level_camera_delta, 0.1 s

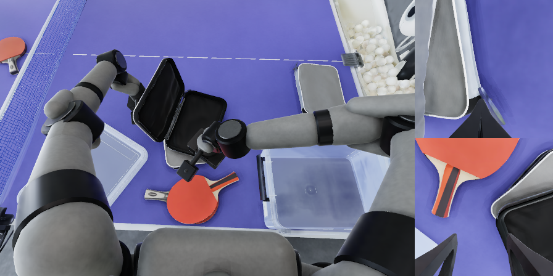R 3 633 230, 2 100 1, -78 1 62, 50. L -210 709 441, 23 97 -8, -97 23 -6, 0. Camera 775, 0 91 42, 100 0 0

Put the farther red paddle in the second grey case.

R509517481504513498501 L500500500
